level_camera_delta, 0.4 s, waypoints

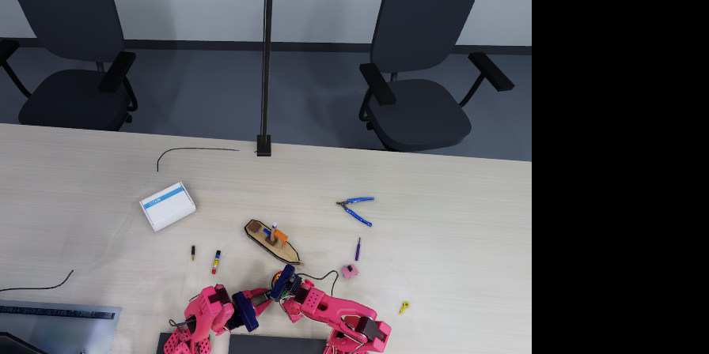R 94 844 166, 3 100 0, 87 -2 49, 11. L 25 860 217, 79 43 44, 48 0 -88, 19. Camera 878, 2 82 57, 100 -3 0

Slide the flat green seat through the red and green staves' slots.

R494499510500500500489 L500500500500500500481
